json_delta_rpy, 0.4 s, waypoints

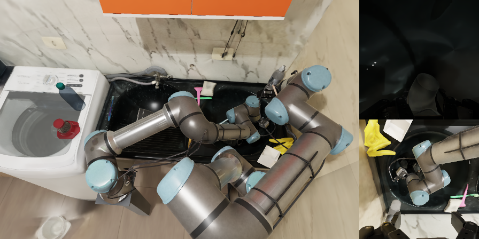R 370 -367 348, 45 1 -89, -1 100 0, 87. L 436 -466 -130, -19 -31 -93, -75 66 -6, 52. Camera -184 -7 1039, 51 3 -86, 7 -100 1

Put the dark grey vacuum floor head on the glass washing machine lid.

{"left": {"position": {"x": 1.0, "y": 3.2, "z": 17.3}, "grip": 0.13}}
